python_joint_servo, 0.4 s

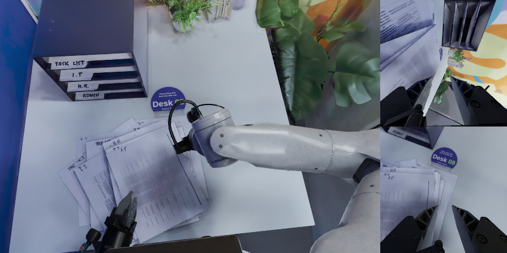R joints -39 -45 12 -127 127 31 -80, 329 -54 136, 32 11 -94, 33 -94 0, 27. L joints 166 -76 -86 -127 -95 9 -21, 184 121 130, 90 -33 -30, 33 6 94, 37. Camera 95 -14 853, 35 -4 -93, -10 -99 0
right.servo_j([-0.676, -0.780, 0.212, -2.208, 2.215, 0.532, -1.401])
right.gripper.move(0.027)
left.servo_j([2.893, -1.333, -1.509, -2.217, -1.657, 0.149, -0.366])
left.gripper.move(0.037)

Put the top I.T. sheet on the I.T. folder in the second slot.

right.servo_j([-0.634, -0.837, 0.096, -2.211, 2.182, 0.434, -1.403])
right.gripper.move(0.024)
left.servo_j([2.982, -1.279, -1.516, -2.150, -1.741, 0.276, -0.483])
left.gripper.move(0.036)
